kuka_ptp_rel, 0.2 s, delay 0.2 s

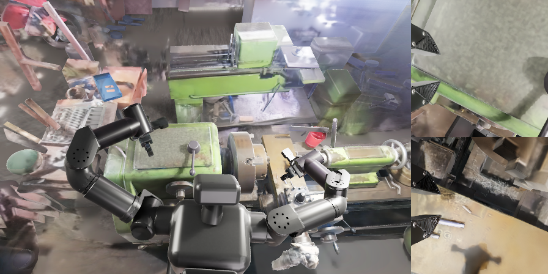R joints -88 -67 115 -83 -68 47 19, 435 -467 -168, 13 5 -99, 52 -85 3, 30. L joints 21 129 30 -117 77 67 -41, 385 337 117, 0 0 -100, -84 -55 0, 39. Camera -200 23 1154, 56 2 -83, 7 -100 2

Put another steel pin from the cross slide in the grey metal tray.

R: PTP_REL {A1 2.39, A2 3.87, A3 -0.41, A4 7.46, A5 -1.41, A6 -0.51, A7 2.04}
R: GRIP(30.2)
L: GRIP(40.2)
